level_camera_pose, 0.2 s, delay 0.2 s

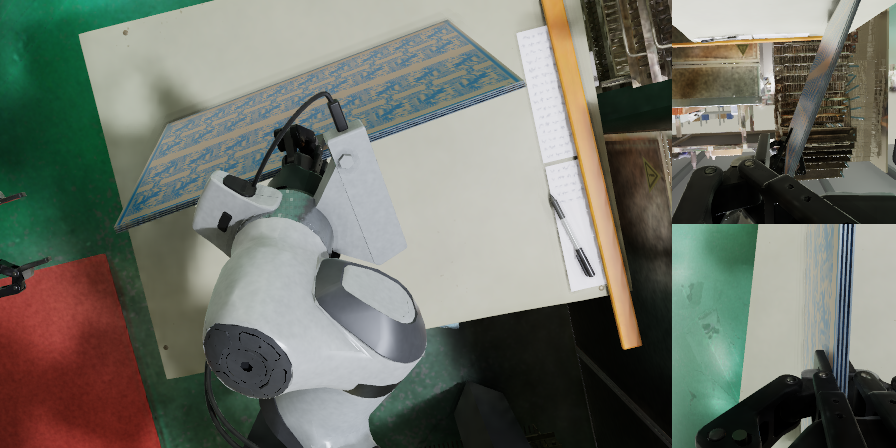R -67 744 1, 7 89 46, 30 42 -86, 10. L -453 816 -104, 92 24 31, -31 -4 95, 88. Camera 1867, -6 99 -12, 100 6 0
R483686250507589546530542414010 L387704224592524531469496595088

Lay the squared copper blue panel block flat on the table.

R486688244505586550529547416000
